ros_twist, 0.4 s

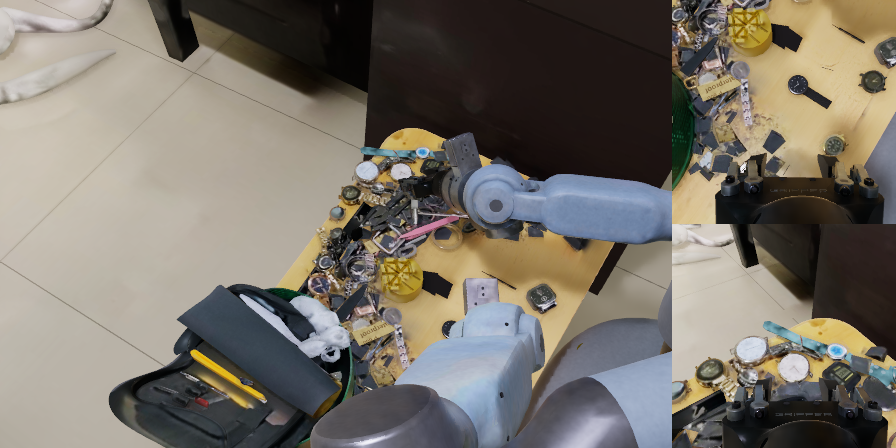R 539 -183 43, 63 -36 -69, -51 -86 -2, 51. L 280 137 106, 16 -24 -96, -84 -55 0, 56. Camera 181 600 1149, 31 -46 -83, -83 -56 0

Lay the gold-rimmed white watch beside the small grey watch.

right_twist: {linear: {x: 0.022, y: 0.001, z: -0.015}, angular: {x: 0.00, y: 0.03, z: -0.15}}
right_gripper: {position: 0.051}
left_twist: {linear: {x: 0.003, y: 0.028, z: 0.003}, angular: {x: 0.00, y: 0.00, z: 0.01}}
left_gripper: {position: 0.057}
